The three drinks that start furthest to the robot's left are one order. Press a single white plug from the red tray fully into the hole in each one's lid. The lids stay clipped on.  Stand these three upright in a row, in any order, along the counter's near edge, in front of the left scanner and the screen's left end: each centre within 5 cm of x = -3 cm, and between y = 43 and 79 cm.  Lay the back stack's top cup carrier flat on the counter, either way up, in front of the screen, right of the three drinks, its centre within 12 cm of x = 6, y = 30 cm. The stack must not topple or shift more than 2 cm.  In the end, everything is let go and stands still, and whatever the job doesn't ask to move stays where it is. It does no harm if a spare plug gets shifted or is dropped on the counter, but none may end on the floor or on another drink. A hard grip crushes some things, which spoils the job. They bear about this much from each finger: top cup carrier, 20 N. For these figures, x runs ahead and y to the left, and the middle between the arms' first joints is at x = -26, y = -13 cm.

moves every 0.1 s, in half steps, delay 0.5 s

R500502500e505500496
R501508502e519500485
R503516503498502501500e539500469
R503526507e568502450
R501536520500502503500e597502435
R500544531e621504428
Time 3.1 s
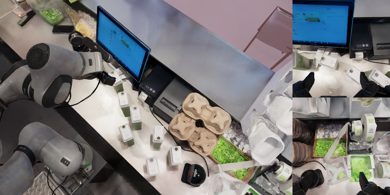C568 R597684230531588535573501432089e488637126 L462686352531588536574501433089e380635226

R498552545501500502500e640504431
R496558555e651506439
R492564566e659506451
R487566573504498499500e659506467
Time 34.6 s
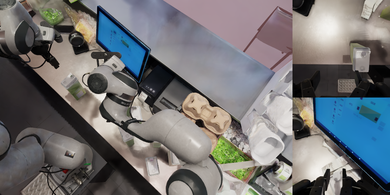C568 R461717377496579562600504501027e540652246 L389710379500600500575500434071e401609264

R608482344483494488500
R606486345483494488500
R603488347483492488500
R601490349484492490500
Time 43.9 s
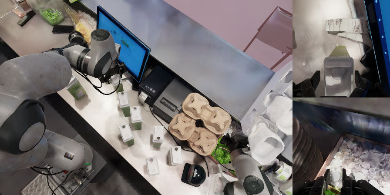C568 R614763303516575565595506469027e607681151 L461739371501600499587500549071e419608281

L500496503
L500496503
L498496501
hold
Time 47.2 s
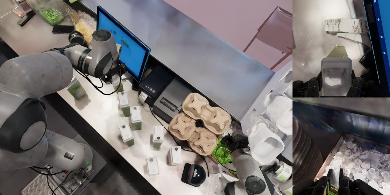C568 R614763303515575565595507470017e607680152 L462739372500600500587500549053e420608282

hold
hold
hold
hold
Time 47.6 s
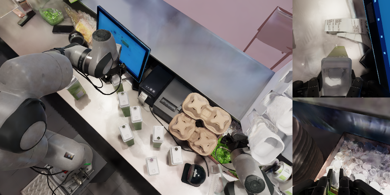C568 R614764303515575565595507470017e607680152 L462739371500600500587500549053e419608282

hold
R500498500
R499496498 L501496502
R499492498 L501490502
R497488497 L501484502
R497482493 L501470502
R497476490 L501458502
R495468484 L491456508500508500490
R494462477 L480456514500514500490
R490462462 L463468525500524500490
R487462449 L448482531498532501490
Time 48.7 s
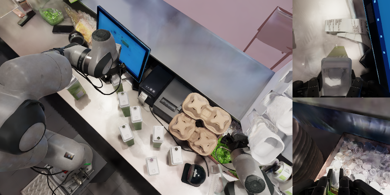C568 R614764303515575565595508469017e607680152 L462738371500600500587500549053e419608281

R481460438497502497490 L433492544498540501490
R477456434497504497490 L423496552497544500490
R473446432495508497490 L411498564497548500490
R472440433493512498490e458426444 L401500575497550500490
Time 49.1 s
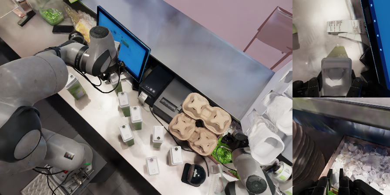C568 R614761303514574565595509469017e606678151 L460733371500600500589500546053e417607277

R470436431490516498490 L393502584498552501490
R472436427486518496490 L388506588498552501490
R471434423483522495490 L384510589497552503490
R472434417482524494490 L381512586497552503490
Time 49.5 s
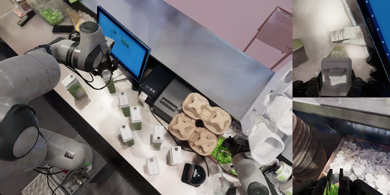C568 R612755297515574566595509468017e604673146 L450731376500600501596500529053e415607277

R472434412482528494490 L379512580497554503490
R471436407481530495490 L376512572495554504490
R469436401478532495490 L376512557495554504490
R470434399476534496490 L376512544495554504490
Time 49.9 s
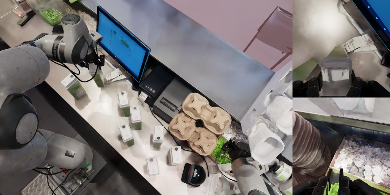C568 R607746291518575564592510463017e598665139 L433730385501600502600499505053e414607280

R459434402476532496490 L384512522494552502490
R452432405476528496490 L390510501496552501490
R436434418477516498490 L404510480496550501490
R425434429479508499490 L413508462497546503490
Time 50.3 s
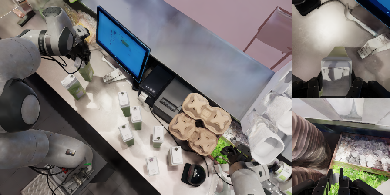C568 R602733280525579556586508449017e587652131 L412730394501600502597500477053e412608287

R414434441481498502490 L429508447497542503490
R406432447483490504490 L443508433498538501490
R399432458483480504490 L463518442500530500490
R394432470484474505490 L476530455502524499490
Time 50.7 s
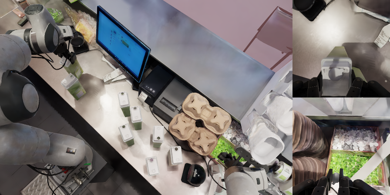C568 R593723270530585543578504438017e576644125 L395730395501600501588500453053e411608289

R387438494487466503490 L488536476502516499490
R385446513488460502490 L494538492503510500490
R391456540490454498490e574504576 L495534504503506500490
R397466557492450496490e575490602 L495528509504506502490
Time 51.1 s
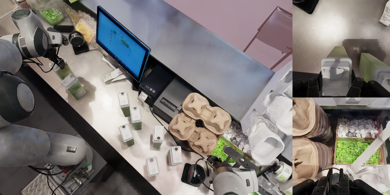C568 R579715266527589536578502437017e572642124 L385732388500600499580500440053e409608286

R404476575492448493490 L492524512
R411484587492446493490 L492520512
R413488599494446492490 L490518513
R413488609497444493490 L490516513
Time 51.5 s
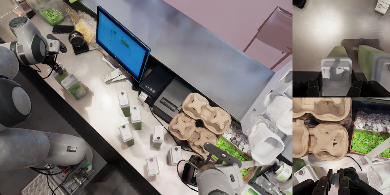C568 R559708267518592536586503449017e577642127 L384736383501600499576499435053e408608284

R414488613499444493490e508458650 L490514513
R412488614499444493490e500466652 L490514513
R411490616502450493490 L492514512
R409492617507454492490 L493512511
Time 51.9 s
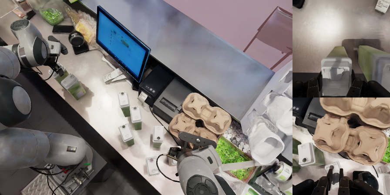C568 R537706279506593537597503476017e586639147 L384737382500600500575499434053e408608284

R411496616515468493490 L496508508
R412500614519480492490 L501504507
R417508611528496493490 L502498506499500498518
R419512609532510495490e400446589 L504498505499498498518
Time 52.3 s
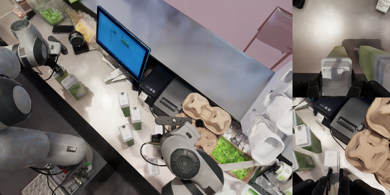C568 R522706293498593537600503499017e587633167 L384738383500600500575500434053e408608284

R421520603532518495490e380446584 L503498503499498498518
R423524598531520493490 L503500500499498498512
R432526594526518494490 L504504492
R439524590525516493490 L503504487
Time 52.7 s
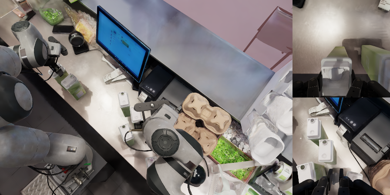C568 R502707310490589544599504515017e579627188 L383739383499600501574501433053e408608286

R453520582522514492490 L503490487
R461520573519512495490 L503478487
R472520561515510496490 L504454489
R482526551510508497490 L504434489
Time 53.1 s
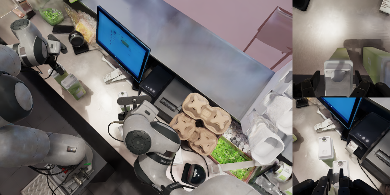C568 R486713322492583556600504507017e564621202 L383738386499600502574502433071e408608286

R493530539506506498490 L504414486
R500532531503506497490 L503402485
R506532523 L502402483
R509532518 L501408482
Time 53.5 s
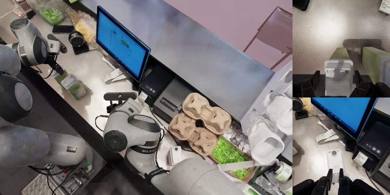C568 R475715332497577564600503502017e550619211 L382736386500600501574501433071e408608285

R514532514 L499426483497500505500
R519530511496502495490 L499440483497498505500
R520530509496502495490 L497462484496498508500
R521530506496502495490 L497476484496498508500
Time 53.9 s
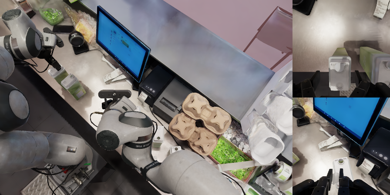C568 R472716336497574567600503500017e546620215 L383726386502600501574499433071e407608280

R521528506496502495490 L497488484496498508500
R517526505 L497494484495496507500
R508518504 L496496485495496507500
R504510502 L496496485496496508500
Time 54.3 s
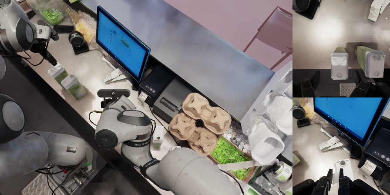C568 R471716337497574568600504500017e546621216 L383714386503600502574499432071e407608274

L496496485498496507500
L496496485498498507500
R500494500 L497496487497498505500
R499494498 L498498488
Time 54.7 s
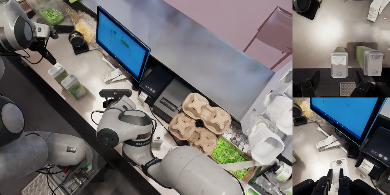C568 R473719338499575567600502499017e548623218 L383712386503600501574499432071e407608273

R502496499 L498500491
R502496499 L498502494
R503496497 L497504497
R503496497 L497504497
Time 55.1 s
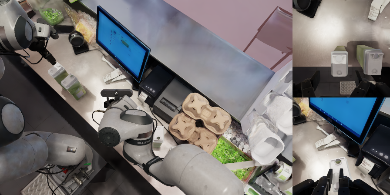C568 R473720338499575566600503499017e549624219 L383712385501600500574500433071e407608273

R503498497 L500504497
R503498497
R503498497
R503498497
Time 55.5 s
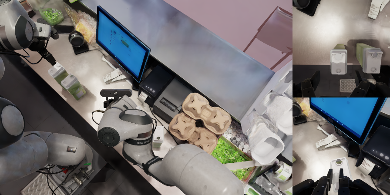C568 R473720338499575566600503499017e549624219 L383712384500600500575500433071e407608272

hold
hold
R502502496
R502502496
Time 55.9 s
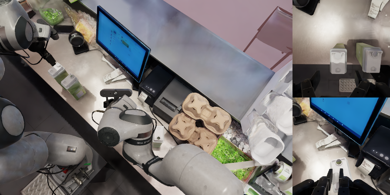C568 R473720338499575566600502500017e549624219 L383712384500600499575500434071e407608272

R502504496
R502504496
R502502496
hold
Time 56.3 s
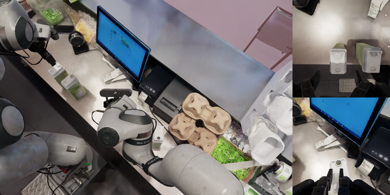C568 R473719338499575567600502500017e549624219 L383712384500600499575500434071e407608272

hold
hold
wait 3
R498500504
R498500507
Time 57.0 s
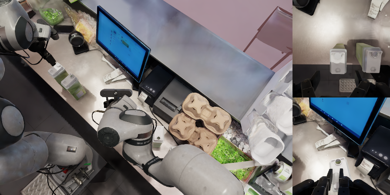C568 R473720338499575566600502499017e549624219 L383712384500600499575500434071e407608272

R498502517
R499502527
R498502542
R496504555
R491512562
R486520563
R486530553
R486536543
R485536533
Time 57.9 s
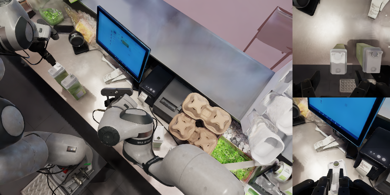C568 R475719340500574567600501498017e549624219 L383712384500600500575500433071e407608272

R486530527
R486522524
R488518523
R489514522
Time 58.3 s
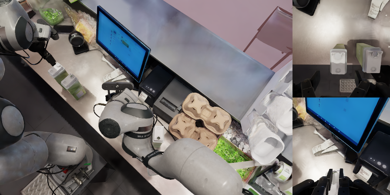C568 R475719346501574567600501498017e549627223 L383712384500600500574500433071e407608272

R489514522
R491514518
R492510512
R495506507
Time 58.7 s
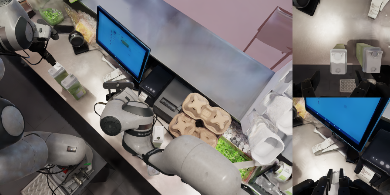C568 R475722347500575566600502498017e550629226 L383712384500600500574500433071e407608272

hold
hold
R502496499
R503496497
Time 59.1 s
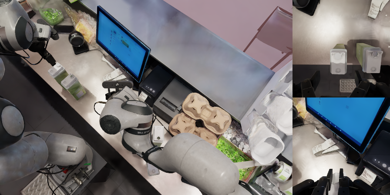C568 R474723349500575566600502499017e550631227 L383712384500600500574500433071e407608272

R503496497
R503496497
R503496497
R503496497
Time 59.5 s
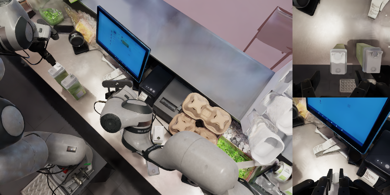C568 R473724350499575566600502499017e550632229 L383712384500600500574500433071e407608272

R503496497
R503496497
R502496496
R502498496
R502498496
R502500496
R502502496
R501504494
R501504494
R500502497
hold
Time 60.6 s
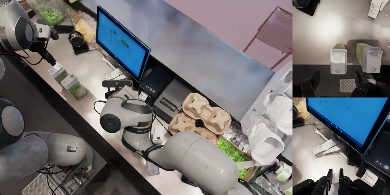C568 R473723350499575567600502499017e550632229 L383712384500600500574500433071e407608272

hold
hold
R502500499
R502502499
R500506500
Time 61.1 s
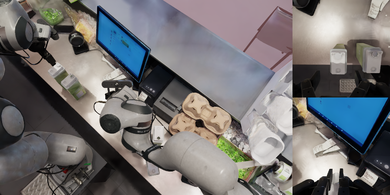C568 R473723350499575566600501500017e550632228 L383712384500600500575500433071e407608272

R499508498
R499512498
R500514500
R500518503
R500520503
R498522504
R497524503
R497524503
R494526502
R491524502
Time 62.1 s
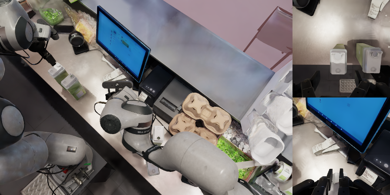C568 R474724349499575566600501500017e550632228 L383712384500600500575500433071e407608272

R490520503
R490520503
R491520502
R491520502
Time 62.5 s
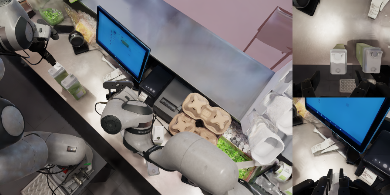C568 R475725349500575567600501499017e550632228 L383712384500600500575500433071e407608272

R491520502
R493520501
R494516502
R498510501
R498510501
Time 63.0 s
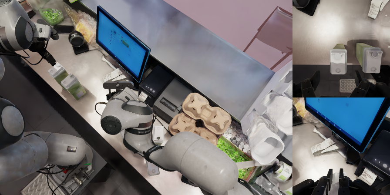C568 R475725349500574567600501499017e550632229 L383712384500600500575500433071e407608272

R498510501
R500504500498500501514
R498498501498500501510
R500496500498500501510
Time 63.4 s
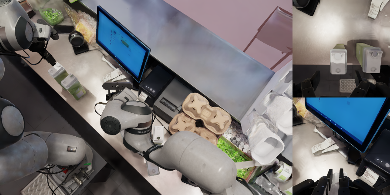C568 R474726350500574567600501499017e550633229 L383712384500600500575500433071e407608272

R499494498
R497482500
R497474500
R500458497
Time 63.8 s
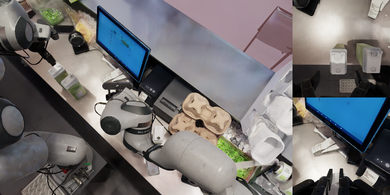C568 R474726350500574567600501499021e550633229 L383712384500600500575500433071e407608272

R502442496
R517428483497498500500
R535420470496498495500
R557418446495496494500
R572422427491496492500
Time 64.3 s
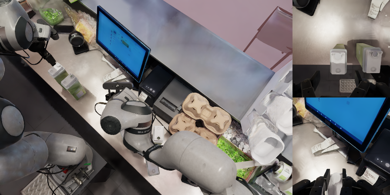C568 R473726349500575567600502498027e550632229 L383712384500600500575500433071e407608272

R585430408488494492500
R593436396485492491500
R602452384481490489500
R604466377477488490500
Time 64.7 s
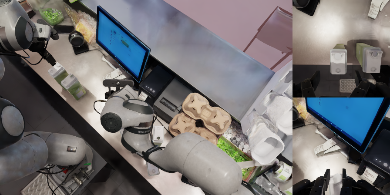C568 R474720348498576565600505498027e552630226 L383712384500600500575500433071e407608272

R606480373474488490500
R605486372471490493500
R601484370472492497500
R599480371474496503500
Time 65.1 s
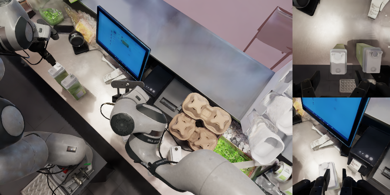C568 R486710337498581559600504497027e558623211 L383712384500600500575500433071e407608272

R599478371480502504500
R602478371484508505500
R603480370491516505500e582564359
R605482372494524505500e567568351 L502500499
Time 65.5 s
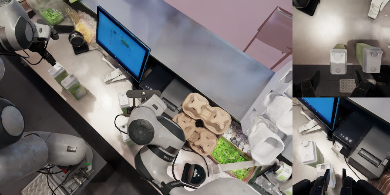C568 R503708320502587548600499498027e568620194 L383712384500600500575500433071e407608272

R606484373498530504500 L507500497500498500500
R607484375501534504500 L513500494500496500500
R607484378503538503500 L528502487500492500500
R608486379504538502500 L539502481500488500500
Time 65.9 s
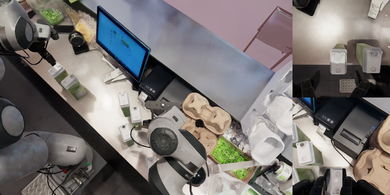C568 R520707304505592538600498491027e580626178 L383712384500600500575500433071e407608272

R609488384506538501500 L558502473501482502500
R609492386504538499500e487596351 L572500465503480500500
R616500401507536497500e479596363 L586498456503476500500
R620508416511534494500 L595498449503472500500
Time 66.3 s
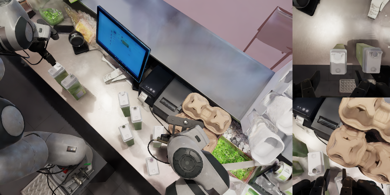C568 R537707287510593534597499475027e587635158 L383712384500600500575500434071e407608272

R623522442514530491500 L607498442503468500500
R624534459515528490500 L616498437504464502500
R620546480515522490500 L624500431504462502500
R614548501518518491500e482538458 L627500425504460502500
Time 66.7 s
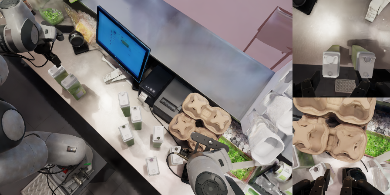C568 R554707271516594531590499456027e586644138 L390714382500600498579499439071e408608270

R605550515520514489500e491524476 L629502424504458502500
R601550524518512488500 L628502423504458502500
R592552531517506486500 L628502423504456502500
R590552538514504486500 L625502422504456502500
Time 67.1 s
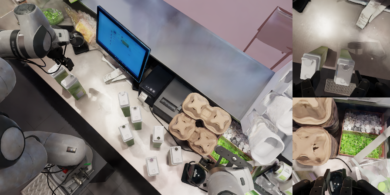C568 R576712262526591533580498440027e583655123 L408715375500600498588499453071e409609262

R583552546513502484500 L623502423503456503500
R578552555510498484500 L620504426503458503500
R570552561509496482500 L614504428503458503500
R566552565506494482500 L611504431503460503500
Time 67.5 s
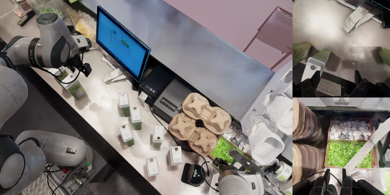C568 R591723265533586538576499435027e583660120 L428716365501600499596499471071e410610254

R563548565507496484500 L601504437503462503500
R562544563509496482500 L592502441503464503500
R559540560509496482500 L578502450503468503500
R557538557510496484500 L570500456503470503500
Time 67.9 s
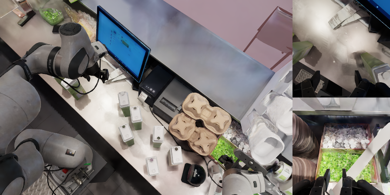C568 R600732269538582543576499435027e587662123 L446717357501600499599499488071e411612249

R552532555511496486500 L560498467504474502500
R548526553511498486500 L553496473504478502500
R545520549511498488500 L542496482504482502500
R541516547511498491500 L534496488504486502500
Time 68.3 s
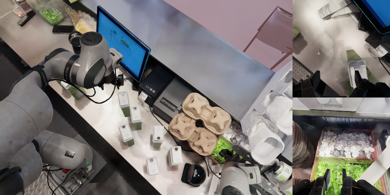C568 R607742278542578546577496436027e594665132 L462718348501600498600499505071e412612247

R537512542511498491500 L525496493504490502500
R534508539511498494500 L519496495503492500500
R529502533509498495500 L516496497503494500500
R528498529509498495500e507508515 L512496498503494500500
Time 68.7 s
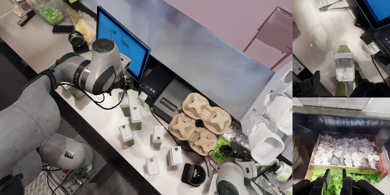C568 R613750284547573549577493436027e600668140 L471719343500600498599500515071e412613246

R526492523507498497500 L512496498
R524488520507498497500 L512496498
R521484514505498496500 L510496500
R518480513505498496500 L509498498
